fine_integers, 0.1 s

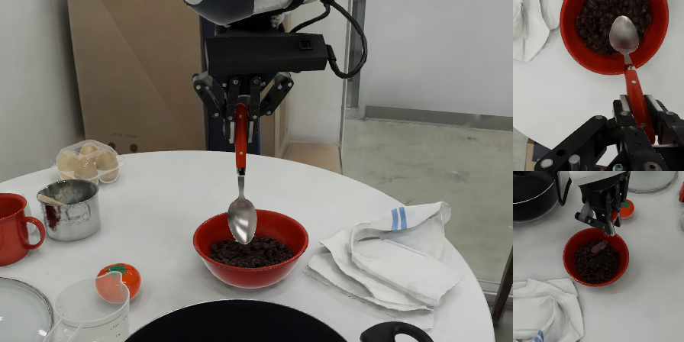R 642 -166 203, 18 -15 -97, 70 71 2, 16. Camera 210 422 485, 51 -75 -42, -82 -57 0
64214,-16625,20333,11119,26915,-989,1606

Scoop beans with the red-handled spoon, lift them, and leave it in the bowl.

62906,-17434,20521,14628,24937,-1687,4
